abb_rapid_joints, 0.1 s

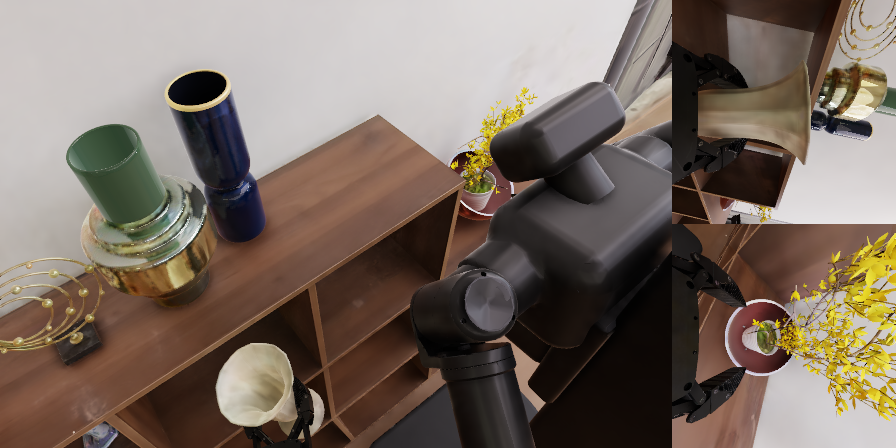R joints 51 -24 -30 -121 -25 14 29, 305 -394 148, 80 27 -53, 31 -95 0, 105. L joints 56 23 32 -94 62 -28 -66, 203 446 249, 90 -43 7, -43 -88 22, 74. Camera -165 514 1142, 53 -34 -78, -60 -80 -5
T_ROB_R: MoveAbsJ [50.9,-24.4,-30.3,-121.3,-25.2,14.1,28.8], vmax, fine, tool0;
T_ROB_R: g_MoveTo 105.2;
T_ROB_L: MoveAbsJ [55.6,22.7,31.6,-94.5,61.7,-27.7,-66.1], vmax, fine, tool0;
T_ROB_L: g_MoveTo 74.0;

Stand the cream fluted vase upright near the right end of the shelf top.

T_ROB_L: MoveAbsJ [64.5,24.2,36.3,-103.8,66.9,-24.3,-69.6], vmax, fine, tool0;
T_ROB_L: g_MoveTo 33.6;
